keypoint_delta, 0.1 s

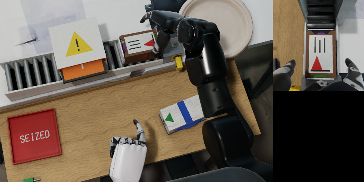R 22 1014 484, -51 84 -16, -26 3 96, 82, tips -21 64 178, -19 161 184, -23 86 125, -40 84 125, -57 84 117. L -30 1026 232, -15 61 78, 59 -58 57, 77, tips 21 77 170, 21 170 173, 26 105 118, 46 107 114, 62 108 107. Camera 1121, 0 95 32, 100 0 0

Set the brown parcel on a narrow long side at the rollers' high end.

R500500500501500495499500505t500501500i500499500 L508503499499498499502493507t500500500i500500500
